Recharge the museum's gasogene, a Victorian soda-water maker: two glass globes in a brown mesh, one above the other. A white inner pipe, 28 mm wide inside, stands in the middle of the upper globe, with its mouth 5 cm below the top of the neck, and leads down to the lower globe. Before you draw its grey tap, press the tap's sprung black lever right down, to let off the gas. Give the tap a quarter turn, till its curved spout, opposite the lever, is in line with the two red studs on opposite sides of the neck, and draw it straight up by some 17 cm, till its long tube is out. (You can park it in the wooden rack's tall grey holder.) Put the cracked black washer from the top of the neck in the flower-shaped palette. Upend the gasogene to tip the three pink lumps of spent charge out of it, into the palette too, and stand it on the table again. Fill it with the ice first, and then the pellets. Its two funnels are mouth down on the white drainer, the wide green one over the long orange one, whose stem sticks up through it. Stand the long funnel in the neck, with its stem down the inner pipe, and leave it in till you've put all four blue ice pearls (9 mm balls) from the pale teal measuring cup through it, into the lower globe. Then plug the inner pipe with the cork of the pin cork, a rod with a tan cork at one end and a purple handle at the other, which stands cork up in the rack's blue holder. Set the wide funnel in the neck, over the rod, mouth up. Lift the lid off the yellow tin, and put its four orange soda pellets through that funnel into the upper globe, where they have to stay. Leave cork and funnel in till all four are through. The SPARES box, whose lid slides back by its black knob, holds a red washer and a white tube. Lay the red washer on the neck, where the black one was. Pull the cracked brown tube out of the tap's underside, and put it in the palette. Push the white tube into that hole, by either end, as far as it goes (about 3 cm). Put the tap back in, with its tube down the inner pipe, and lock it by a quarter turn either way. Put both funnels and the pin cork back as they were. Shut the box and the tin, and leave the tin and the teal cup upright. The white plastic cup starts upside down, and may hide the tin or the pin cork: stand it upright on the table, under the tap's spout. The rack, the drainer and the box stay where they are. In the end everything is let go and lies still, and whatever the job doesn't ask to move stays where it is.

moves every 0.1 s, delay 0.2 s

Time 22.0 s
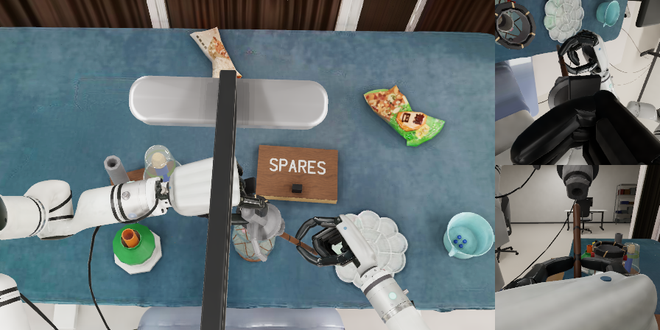C566 R521750324400500498498501600009e611703267 L502713324565572475575434506024e415662305

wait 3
R508509502500501494496
R514519503501501487496
R518522504500501486496 L493513499500498503490
R517519504500500487496 L485527497499497506490
R517518505501500487496 L481534496498497508490
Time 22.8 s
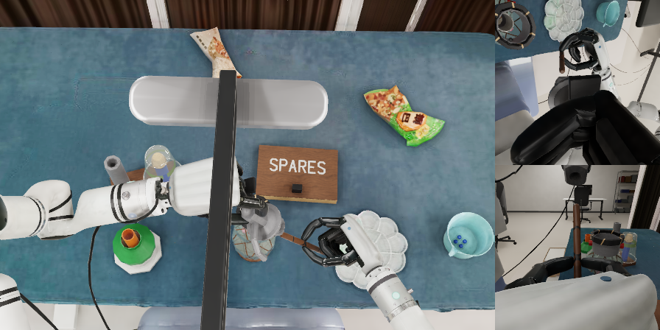C566 R525754325401511499499500600009e611701266 L502713324565572476575434506024e414662305

R517519506500500488496 L483534496498497508490
R519520507500500488496 L484534495498497507490
R520520507501500488496 L484535495498497507490
R520520507500500488496 L484535495498498507490
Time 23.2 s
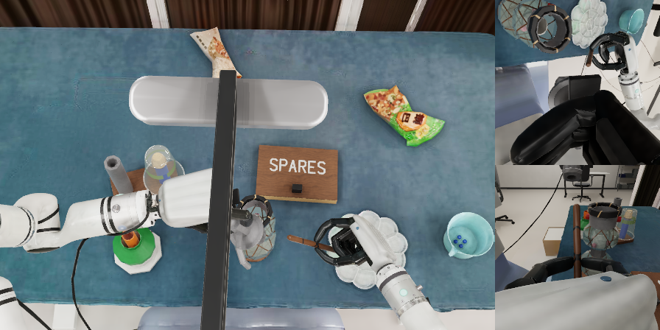C566 R532762327404529499499500600009e612698267 L495725324559578479581442510024e412665305

R520521507500500488496 L484535495498498507490
R521521508500500488496 L484535495498497507490
R521521507500501487496 L484535495498497507490
R521520507500501487496 L485535495498498507490
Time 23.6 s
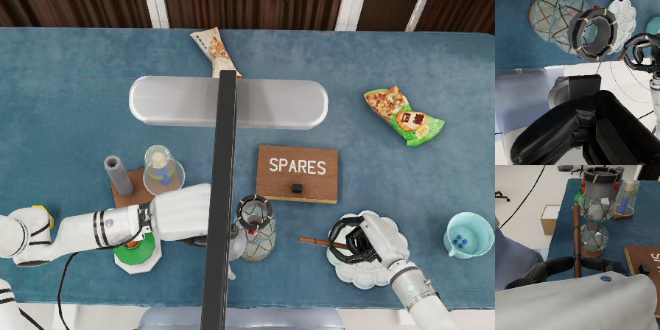C566 R540771330411545500499499600009e612696269 L488739323552583480585450514024e409670305

R521520507500500489496 L485535495498498507490
R521521507500500488496 L485535496499498506490
R520521507500500488496 L484536496499497506490
R519520507500500489496 L485536495498497506490
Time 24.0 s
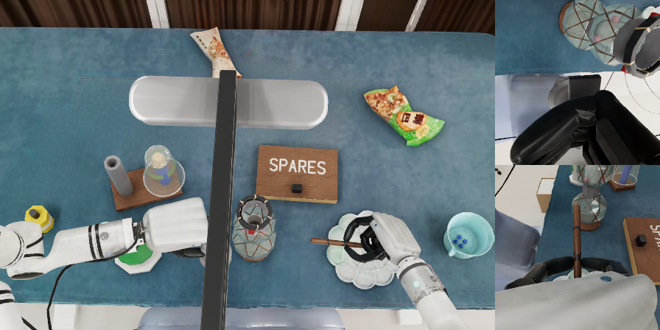C566 R549779333421561500499499600009e612695270 L482752322545587481589458518024e407675305

R518519506500500488496 L485535496498497507490
R516519505500500488496 L485535498499498507490
R514517505500500490496 L487533497498498506490
R509511504500501494496 L492523497499498504490
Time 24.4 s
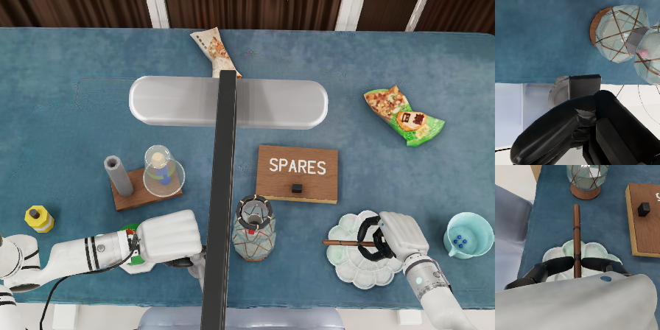C566 R557787335433574500499499600009e610697272 L475765321538591482592466521024e406682304

R505508502500500495496 L494518497499498504490
R503508502500500494496 L495518499499498504490
R503507502500500494496 L495518498499498504490
R501505501499500496496 L496515498499499504490
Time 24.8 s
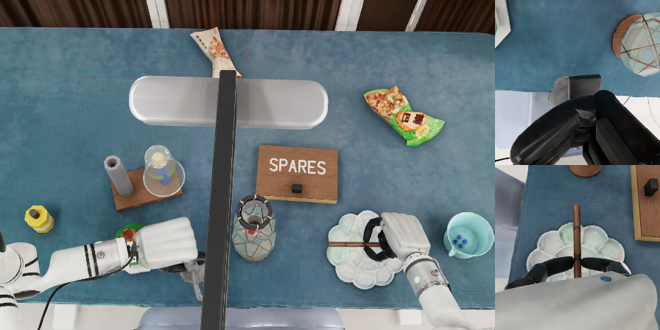C566 R561792336441581500499499600009e609698274 L472774321532593482593472524024e405686304

R500505500499500497496 L497513498499499503490
R500504500 L498511498499499503490
R500503500500500498496 L498509498
R501503501 L498507498
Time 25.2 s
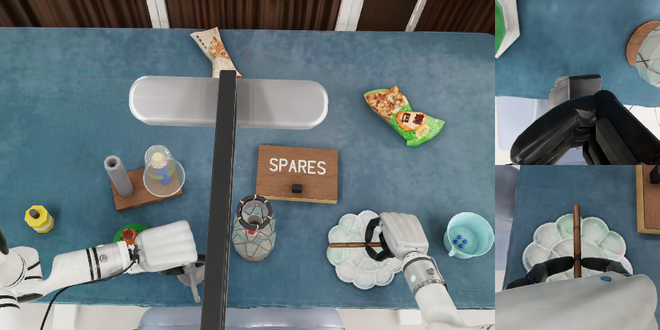C566 R562795337446584500499500600009e608699275 L470779321528594482594477526024e406688304

R500503501500500499496 L498508498499499502490
R501503500500500498496 L498508497
R501502500 L499507498
L499504498
